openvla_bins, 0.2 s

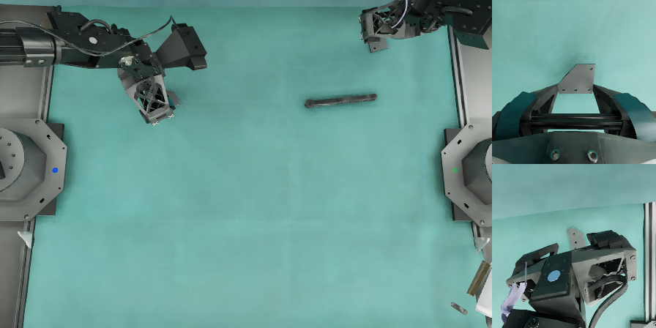R 278 -280 807, -9 -20 97, 98 -18 6, 65. L -182 -128 791, 1 21 98, 46 87 -19, 58. Camera 786, 0 -21 -98

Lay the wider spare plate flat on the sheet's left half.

127 128 128 129 128 128 255 129 128 127 128 128 128 68
